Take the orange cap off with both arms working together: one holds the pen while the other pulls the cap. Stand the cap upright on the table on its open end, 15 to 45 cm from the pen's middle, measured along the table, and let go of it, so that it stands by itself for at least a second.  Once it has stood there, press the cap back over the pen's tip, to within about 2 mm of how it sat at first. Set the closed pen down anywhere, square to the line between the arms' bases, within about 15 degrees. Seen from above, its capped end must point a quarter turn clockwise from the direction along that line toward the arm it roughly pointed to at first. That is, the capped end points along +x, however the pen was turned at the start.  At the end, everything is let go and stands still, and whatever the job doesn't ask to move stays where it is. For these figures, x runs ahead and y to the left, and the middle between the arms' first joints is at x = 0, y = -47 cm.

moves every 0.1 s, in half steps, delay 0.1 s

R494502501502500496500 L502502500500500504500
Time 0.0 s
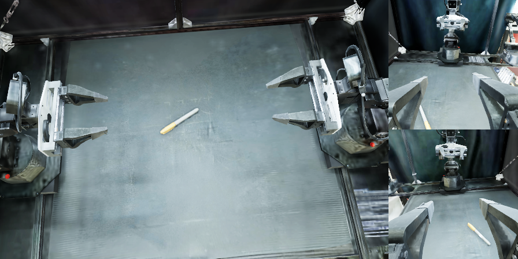C571 R537634311400497492492503600063 L457636306600500510510491401063

R488506503505502492500 L504504500499500506500
R471512509510504485500 L512506499501500514500
R458512514512506479500 L518504500502500518500
R443520524515508471500 L520506498502502524500
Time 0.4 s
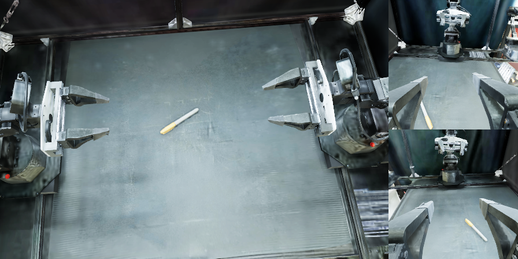C571 R534637312400506493492497600063 L458639307599508510511492401063

R437528530520508466500 L520508498501502526500
R434534534520508464500 L519508496501502528500
R434536536520506464500 L519508496501504528500
R438540536518504464500 L515506493501504526500
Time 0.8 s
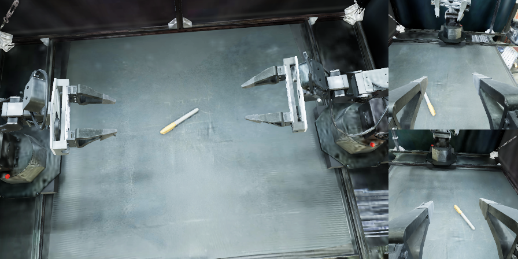C571 R523645316404529498494486599063 L460642307596526510512494401063

R440542536518502464500 L513508493501504528500
R442544536514500463494 L509504493501504526495
R444546535512498463494 L507506495501504528495
R449548531508496465494 L505504494501504526494
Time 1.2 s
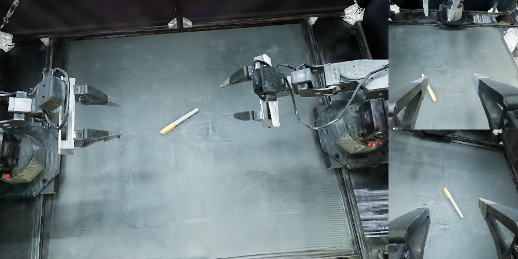C571 R513656322415553502488476596058 L461644306590542509512496401059

R451550529505494466500 L502504496501502526500
R453550527503492468495 L501500494501502526495
R455550526503490468500 L499500494501504528500
R458554522499486470495 L496498496501504526494
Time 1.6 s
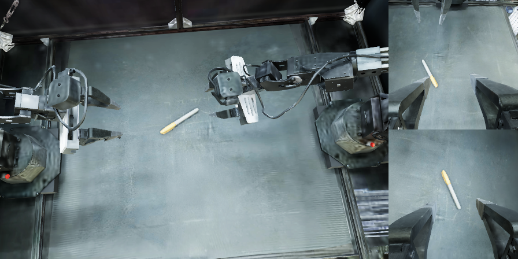C571 R506669325430571500475475593052 L461647306581558508512498401053

R460554522499484470500 L496498496502504522500
R462554520495484471495 L496494498502502518495
R464552518492484475500 L498492498503502514500
R475528514493490485500 L501492494501504508500
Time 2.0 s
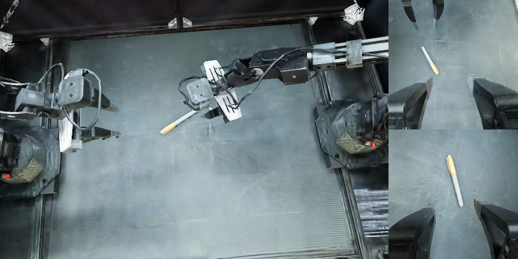C571 R500683328447585492458482589046 L459648306572569508511500401047

R479520512493492489500 L502490496
R477518510493490491500 L502488496500502502500
R479516512493492493500 L502490496
R481510510492492495500 L504488498
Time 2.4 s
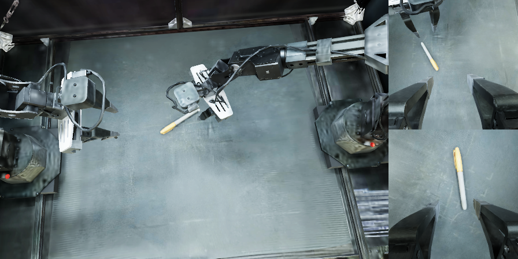C571 R498691329457589486450490586046 L459648306570571508510501401047

R483506508494494495500 L504488498
R483500508494494497500 L504488496
R483494508496496500500 L504488496
R485492509496498502500 L504488498
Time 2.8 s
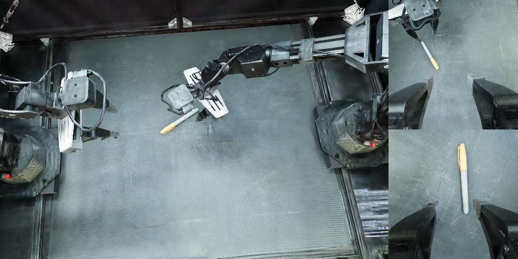C571 R497696329463591481445495584046 L459648306570571508511501401047

R485490509496498502500 L504488496
R485490509496498502500 L504488496
R487488509 L506488499
R487486507496500504500 L504486496
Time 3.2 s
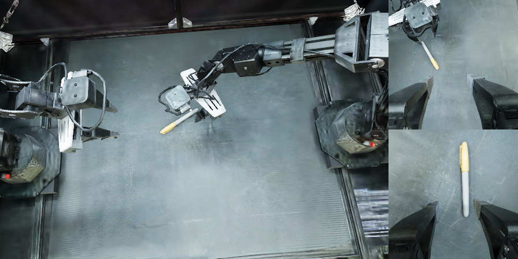C571 R496698329465591478443498582046 L459648306570571508511501401047

R487484509 L504488496
R487480509 L504490496
R489478507 L504488496
R489476507 L504488496
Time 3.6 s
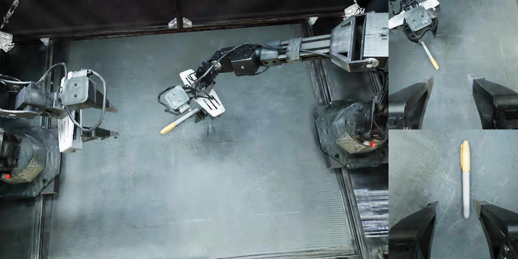C571 R496699330466591477442499582046 L459648306570571508511501401047

R487476507 L506488497
R487476507 L504488496
R487476507 L504490496
R489476505 L504488496
R489476505 L504486496
R491478505 L506488497
R491478505 L506488497
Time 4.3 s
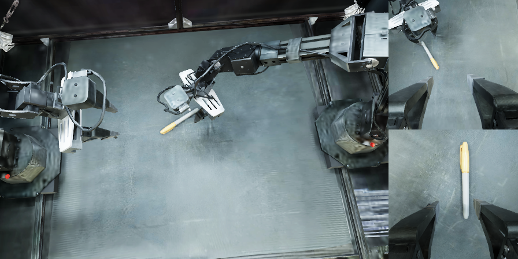C571 R496699330466591477443499582046 L459648306570571508511501401047

R491478507 L504488496
R491478507 L504488496
R493478507 L504488496
R493480505 L506488497
R493478505 L504488496
R493480505 L504486496
R493480505 L504486496
R493480505 L504488496
R493480505 L504488496
R493480505 L506486497
R493480505 L506486497
R493480505 L504488496
R493480505 L504488496
R493480505 L504488496
R493480507 L504488496
R491484507 L504488496
R489490507 L504488496
R487494509 L504488496
R485496509 L504488496
R485500511 L504488496
R483498510 L504488496
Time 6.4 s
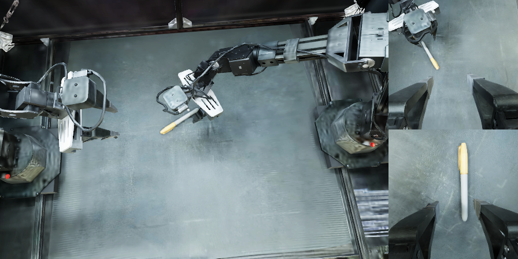C571 R494701330465591477442499582046 L459648306570571508511501401047

R487494509 L506486497
R485494509 L504488496
R485494511 L504488496
R485498513 L504488496
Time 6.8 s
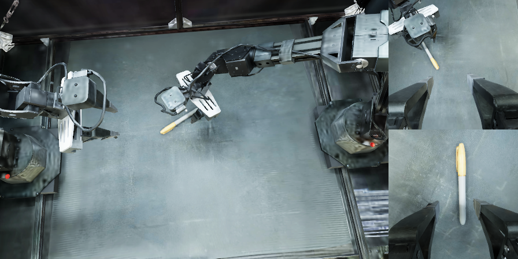C571 R493703331465591477442499582046 L459648306570571508511501401047

R485494509 L504488496
R485494509 L504488496
R487496509 L504488496
R487498509 L504488496
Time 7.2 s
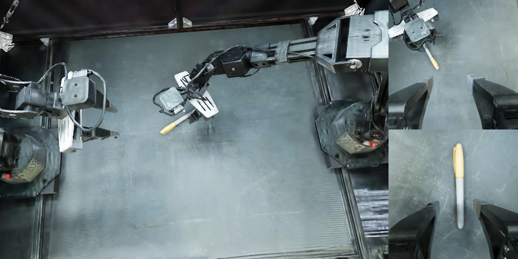C571 R492705331465591477442499582046 L459648306570571508511501401047

R485498509 L504488496
R487500509 L504488496
R487498509 L504488496
R489496509 L506486497
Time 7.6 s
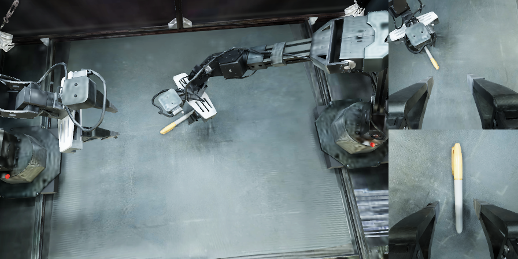C571 R491708331466591477442499582046 L459648306570571508511501401047

R489498509 L504488496
R489498507 L504488496
R491498507 L504488496
R489498507 L504488496
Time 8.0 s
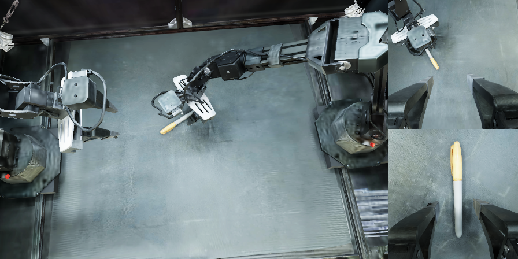C571 R490710331465591477443499582046 L459648306570571508511501401047

R491498507 L504488496
R489498507 L504490498
R489498507 L502494498
R491498507 L502494498
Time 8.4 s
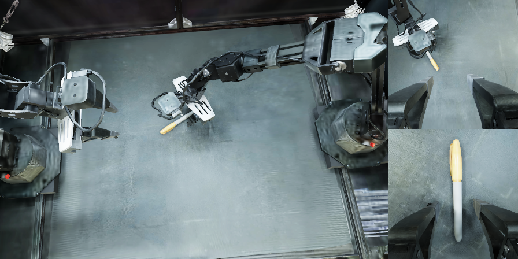C571 R490713332465591477443499582046 L459648306570571508510501401047

R489498507 L502494500
R500500500500500500500 L502496498
R500500500 L502494498
R500498500 L502496498
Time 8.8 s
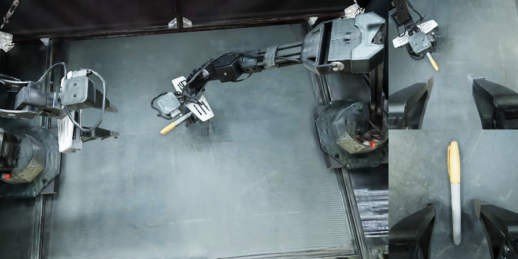C571 R489713332464591477443499582046 L459647306570571508510501401047

R502496500 L502494500
R502494502 L502494500
R502492500 L502494498
R502490500 L502496500
R502488502 L502496500
R500484502 L502496498
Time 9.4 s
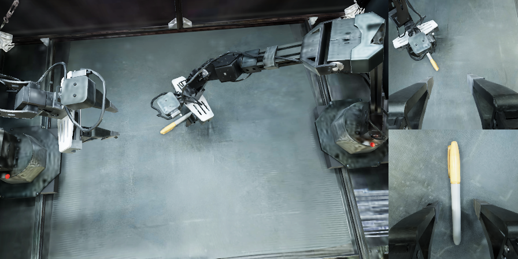C571 R489713332465591477443499582046 L459647306570571508510501401047

R500484500 L502496498
R500486500500500502460 L502496500
R500486500500500502460 L502496498
R498486502500500502469 L502496498
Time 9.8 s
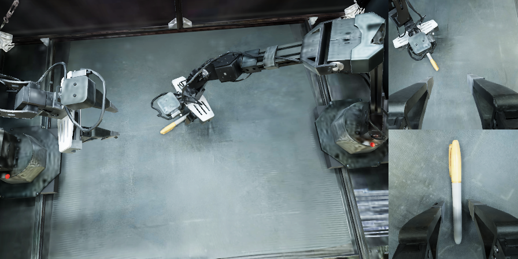C571 R490713332466591476442499582012 L459647306570571508510501401047

R500486504502500502489 L502496498
R498486502502500502490 L502496498
R498486502500502502490 L502496500
R498486500500500502490 L502496498
R498480500
R498474502
R498456498502504504490 L504498500
R496438498503510506490 L508502501
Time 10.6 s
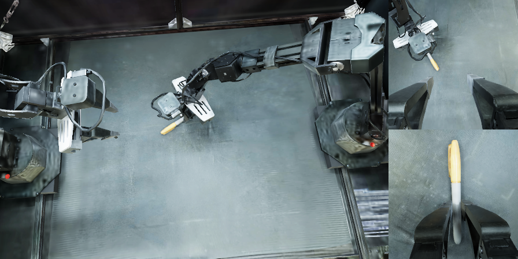C571 R490712332466591477443500582011 L459647306570571508510501401047

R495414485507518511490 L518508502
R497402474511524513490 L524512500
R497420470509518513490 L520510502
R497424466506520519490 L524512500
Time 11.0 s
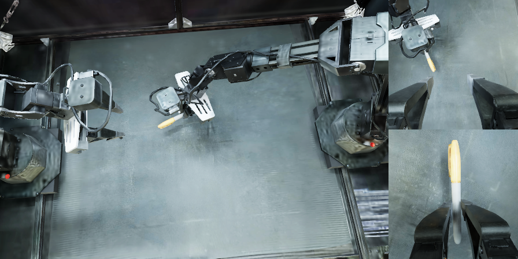C571 R490700329460590485454494589001 L462649306570571508510501401047

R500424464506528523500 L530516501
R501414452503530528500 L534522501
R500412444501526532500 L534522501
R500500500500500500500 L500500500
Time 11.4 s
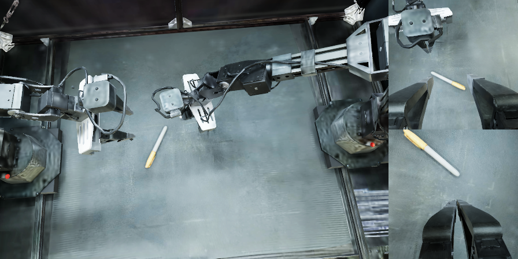C571 R490689322446584495474489596000 L468653306570571507510501400047

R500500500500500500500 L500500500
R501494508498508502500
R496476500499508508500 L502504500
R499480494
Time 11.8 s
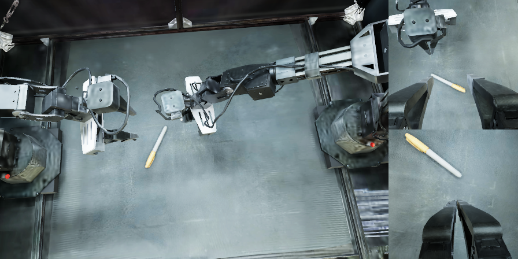C571 R490692323448585496474489596000 L468653306571570508510501400047

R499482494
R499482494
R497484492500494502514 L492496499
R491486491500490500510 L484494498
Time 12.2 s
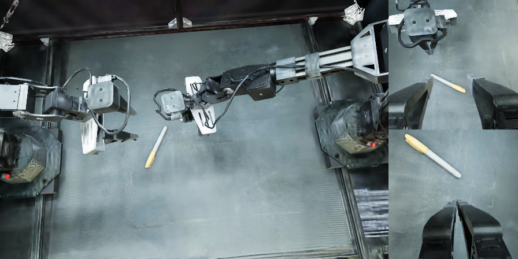C571 R490692323448585495473489596003 L468653306571570508510501401047

R477488488502480496515 L478486498
R469496487503472492508 L472482497
R465498484503468492514 L468482497
R465500484501466492510 L468482497
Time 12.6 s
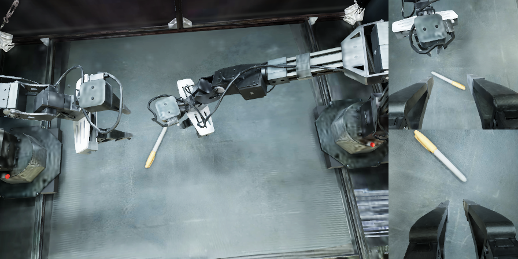C571 R487693320455588489457489589022 L464650306571570508510501401047

R465498484499464492515 L472486497500502502500
R467498487497464494510 L474490497
R469498487496464496510 L482494498
R469494487496464496506 L488494499
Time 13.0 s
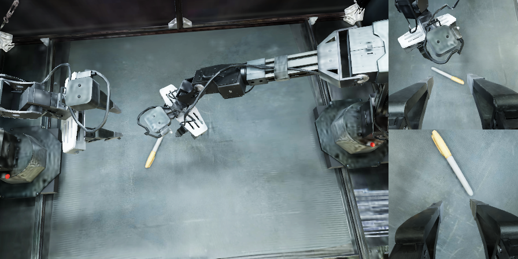C571 R482697317465591479435492576039 L460648305570571507509500400047

R469492485494464497500 L494498499
R473492485492464499500
R481486492494476501500
R484484494494480501500
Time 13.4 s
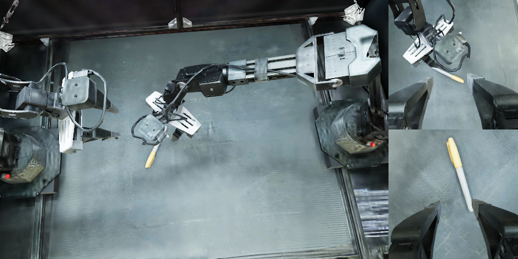C571 R479699314474592470420496559042 L460647305570571507510500400047

R484484494494480503500
R484486494494478501500
R486482499496488504500
R486482497496486504500
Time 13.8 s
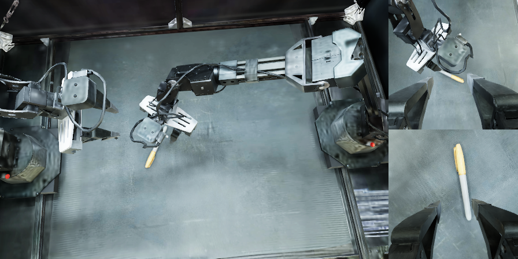C571 R478700312479591465412498548042 L459647305570571507510500400047

R484482496495482506500
R486480497495484506500
R490480499496490504500
R490478501496496504500
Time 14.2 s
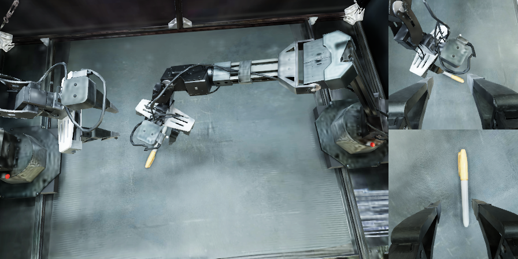C571 R476701310482590461408499539042 L459647305570571507510500400047

R492478503
R494478503
R493478505
R493476505
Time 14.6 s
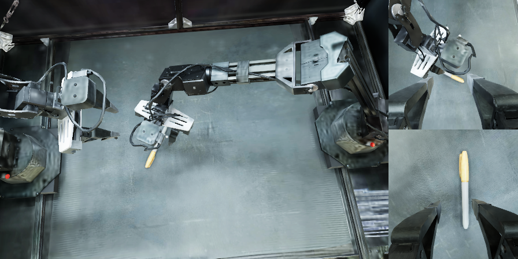C571 R476701310483590460408499538042 L459647305570571507509501400047

R491476505
R493476505
R494476503
R493476505
R491474505
R493478505
R493476505
R494478503
R494478503
R493478505
R494478503
R493476505
R494476503
R494478503
R494478503
R496480502
R496480502
R496482502
R496482502
R496480502
R494486501
R492492503
R492494503
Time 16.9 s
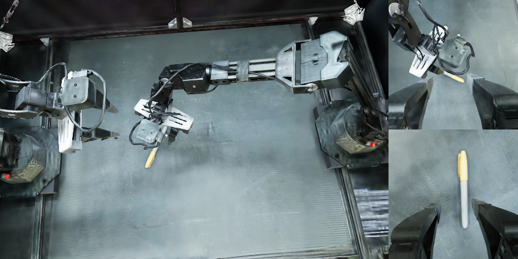C571 R476700311482590460408499539042 L459647305570571507509500400047

R489502505
R490508503
R491510507
R489508505
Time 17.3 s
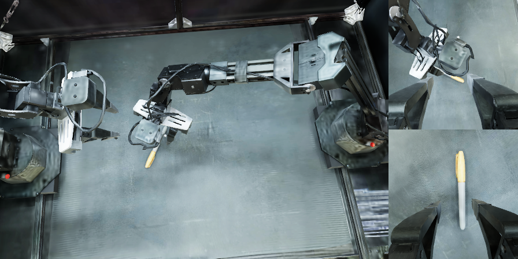C571 R475702311482590460408499538042 L459647305570571507509500400047

R487508507500502502500
R487508505
R492508503
R491510505
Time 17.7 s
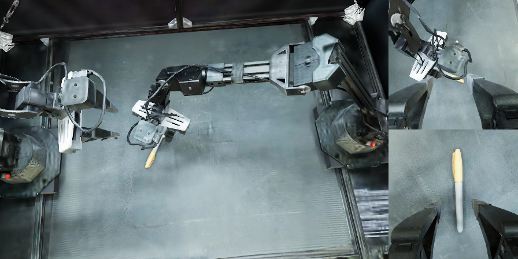C571 R473705311482590460408499539042 L459647305570571507509500400047

R492508503
R494508503
R494508503
R496508504
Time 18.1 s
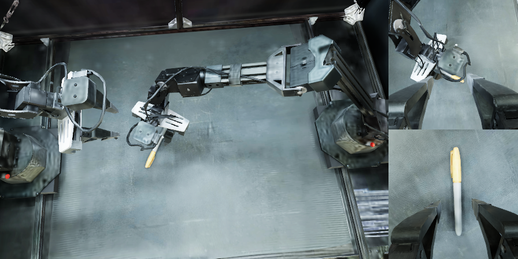C571 R473707312482590460408499539042 L459647305570571507509500400047

R494508503
R494510501
R494508501
R496508504
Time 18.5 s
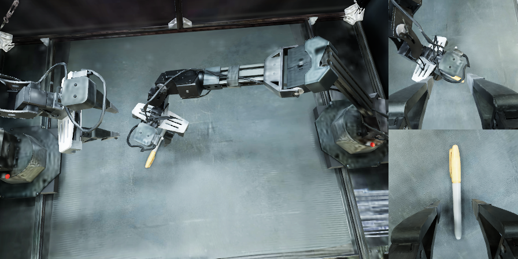C571 R472710312482590460408499539042 L459647305570571507509500400047

R494508503
R496510502
R494508501
R496508502
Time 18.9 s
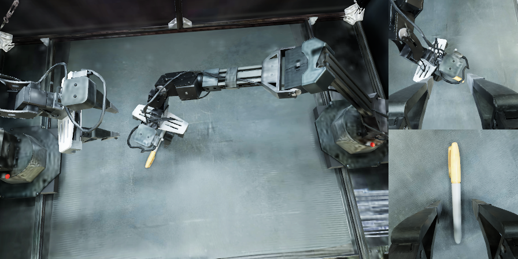C571 R472712312482590460408499539042 L459647305570571507509501400047

R496508504
R496510504
R496516500
R500500500
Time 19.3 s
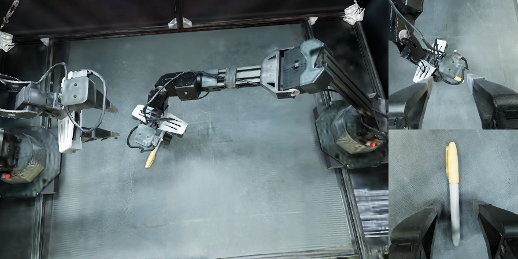C571 R471713312480589459408498540042 L459647305570571507509501400047

R500500500
hold
hold
hold
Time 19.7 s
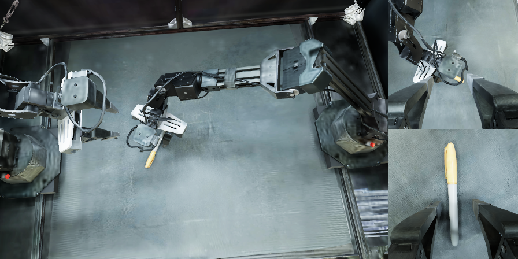C571 R471713312480589459408498539042 L459647305570571507509501400047

hold
R506502497
R508502497
R509500495498500500460
R508502497498500500460
R510498499500500500473
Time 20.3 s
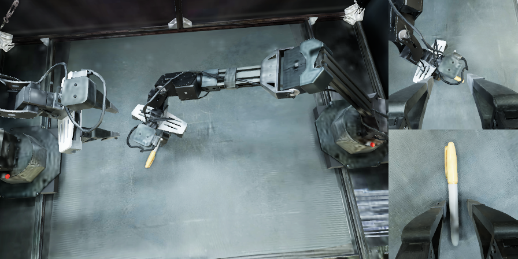C571 R471713312480589460408497539011 L459647305570571507509501400047

R510498497498500498490
R508496497500500498490
R508496497500500498490
R508498497
R509498495
R509498495
R509496495
R508498497
R506496497
R509496495
R509498495
R508498497
R506496497
R508498497
R508498497
R508498497
R509498495
R508498497
R508498497
R508496497
R508498499
R506498497
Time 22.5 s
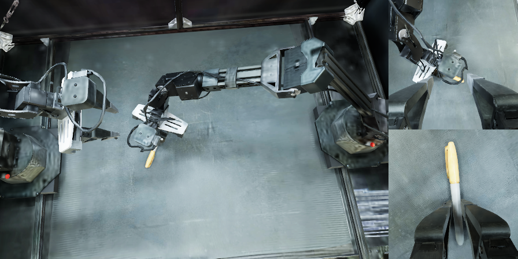C571 R471713312480589460408497540010 L459647305570571507509501400047

R506496497
R504496498
R504496496
R506496497
R505496494
R504496496
R506494497
R506490497
R506476497
R504462498500502500490
R502446498504510502490
